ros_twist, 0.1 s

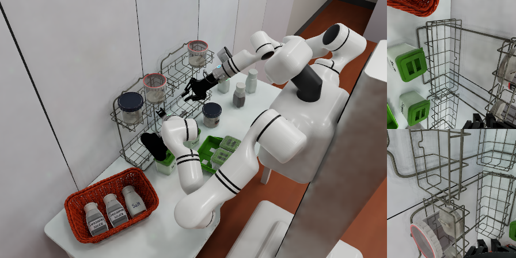R 411 13 288, 60 52 -60, -70 -2 -71, 13. L 410 143 280, 62 -48 -62, 72 2 70, 13. Camera -144 757 1102, 39 -56 -73, -82 -58 1

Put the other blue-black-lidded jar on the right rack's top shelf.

right_twist: {linear: {x: -0.022, y: -0.234, z: -0.115}, angular: {x: 0.00, y: -0.02, z: -0.01}}
right_gripper: {position: 0.014}
left_twist: {linear: {x: -0.021, y: -0.236, z: -0.118}, angular: {x: 0.04, y: -0.02, z: -0.07}}
left_gripper: {position: 0.014}
